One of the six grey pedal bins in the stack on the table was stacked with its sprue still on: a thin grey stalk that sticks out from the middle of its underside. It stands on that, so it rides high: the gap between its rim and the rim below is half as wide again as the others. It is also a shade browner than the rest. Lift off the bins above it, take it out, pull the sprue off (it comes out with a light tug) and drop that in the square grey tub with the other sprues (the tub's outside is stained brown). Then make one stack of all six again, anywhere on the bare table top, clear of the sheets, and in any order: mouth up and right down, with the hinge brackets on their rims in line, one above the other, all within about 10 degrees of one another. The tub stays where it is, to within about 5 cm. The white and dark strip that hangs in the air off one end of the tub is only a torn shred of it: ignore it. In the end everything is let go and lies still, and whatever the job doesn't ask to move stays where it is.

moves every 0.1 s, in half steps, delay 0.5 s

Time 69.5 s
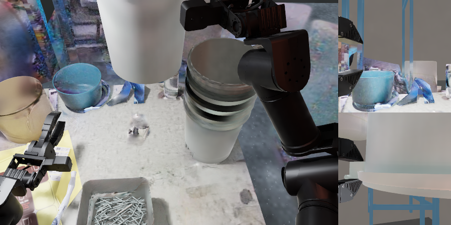C549 R521564428465500594500400500032e580632322 L407692411510500599500600500049e381680263

R572474506
R572478508
R575490510498504502490
R577496510
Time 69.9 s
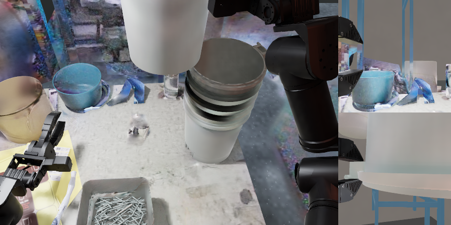C549 R534558429466500594500400500032e585628320 L407692411510500599500600500049e381680263

R573510510
R575520512
R571534514500504500490
R565546515
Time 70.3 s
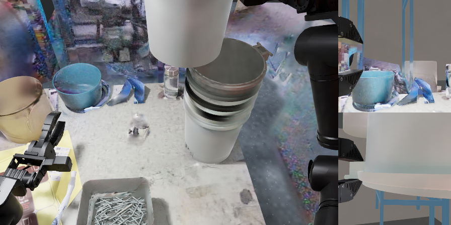C549 R548554430468500595500400500032e589624318 L407692411510500599500600500049e381680263

R559552515
R561550515498502502490
R561554515
R555558513498502500490
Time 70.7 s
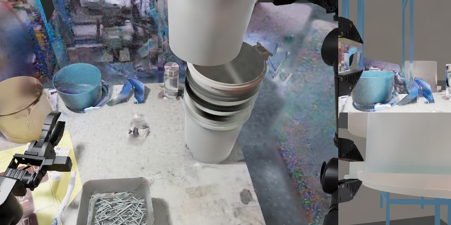C549 R562556432469499595500400499032e595625315 L407692411510500599500600500049e381680263

R535570509
R518578505
R502582504
R502582504
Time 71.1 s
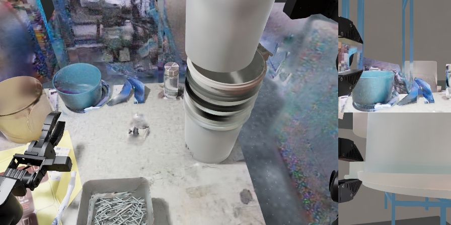C549 R574564434470499595500400499032e600629312 L407692411510500599500600500049e381680263

R502582502
R502584502
R502584502
R502584502
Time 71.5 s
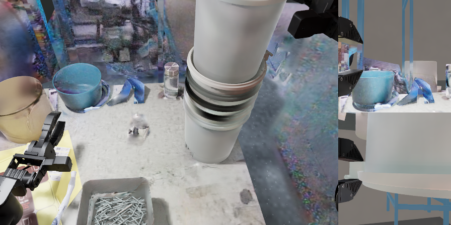C549 R578577435470499595500400499032e604637308 L407692411510500599500600500049e381680263

R502582502
R502582502
R504580500
R504572500e501536482
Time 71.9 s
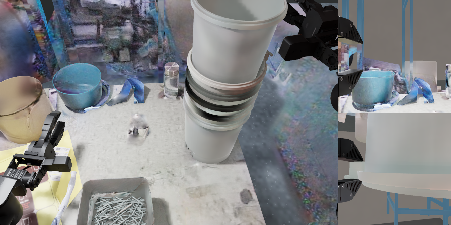C549 R578592435470499595500400499032e608645304 L407692411510500599500600500049e381680263

R504554500e499528490
R498542502
R496538500
R498536500
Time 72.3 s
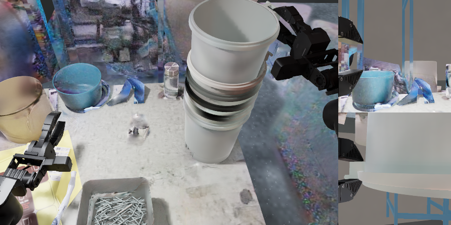C549 R578607435470499595500400499032e610652299 L407692411510500599500600500049e381680263

R498530500
R500524500
R500518500
R500516500
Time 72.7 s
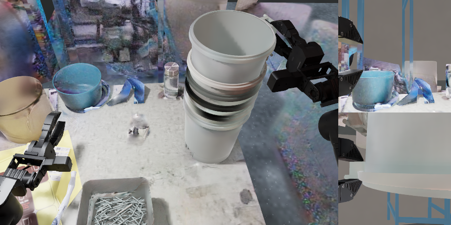C549 R579615435470499596500400499032e610656297 L407692411510500599500600500049e381680263

R500518500
R500520500
R500520500
R500514500
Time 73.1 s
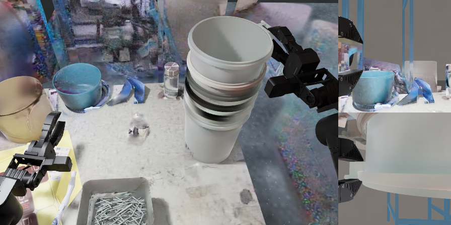C549 R578619435470500596500400500032e610658296 L407692411510500599500600500049e381680263

R500508500
R500506500
R500506500
R500504500
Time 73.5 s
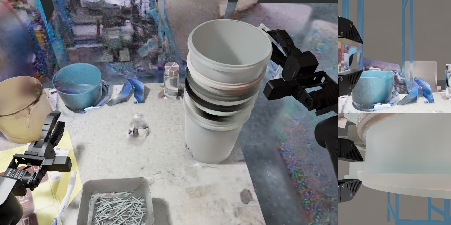C549 R578622435470500596500400500032e610659295 L407692411510500599500600500049e381680263

hold
hold
R500504500
R500504500
R502504500498500500514
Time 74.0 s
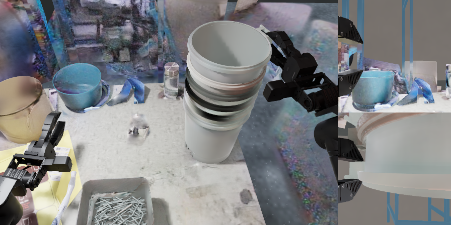C549 R578622435470500595500400500032e610659295 L407692411510500599500600500049e381680263

R506504502500500500508
R519504508500502500507
R533504513
R548504508
R560506505
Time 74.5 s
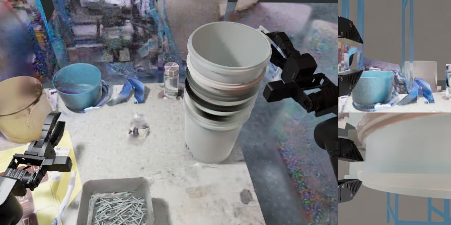C549 R578623435470500595500400500032e610659295 L407692411510500599500600500049e381680263

R557504485500502500511
R547500470500502500511
R531506466498502498508
R513514483
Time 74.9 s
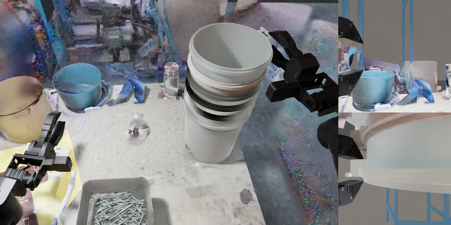C549 R582624436469500595500400500040e611658294 L407692411510500599500600500049e381680263

R513512487496500500510
R513510485498500500510
R513510483498500498507
R509514487
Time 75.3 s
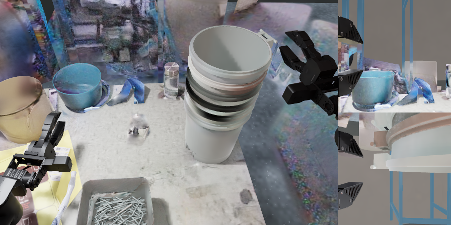C549 R592622431470499595501400499050e615656290 L407692411510500599500600500049e381680263

R509510489
R509510491
R507510491
R507510491
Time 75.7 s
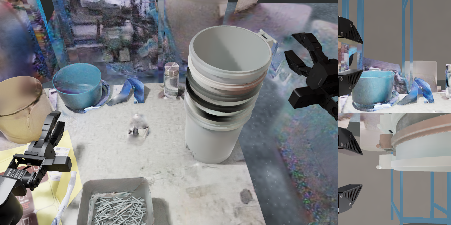C549 R594622428470499596501400499059e618656287 L407692411510500599500600500049e381680263

R504510494
R502512498
R498512500
R498510502
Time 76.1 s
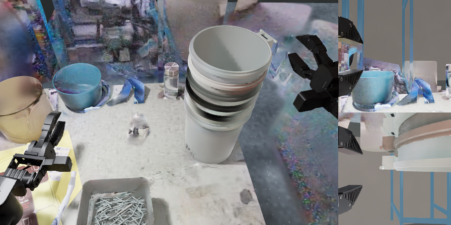C549 R596622426470499595501400499059e619656284 L407692411510500599500600500049e381680263

R498508502
R500508502
R500508500
R500506500
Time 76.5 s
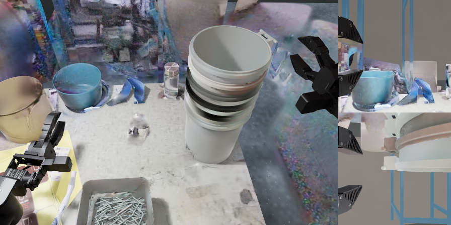C549 R597622425470499596501400499059e620655283 L407692411510500599500600500049e381680263

hold
hold
hold
hold
hold
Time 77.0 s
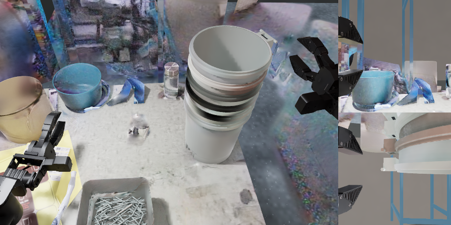C549 R597623425470500595500400500059e620655283 L407692411510500599500600500049e381680263

hold
hold
hold
hold
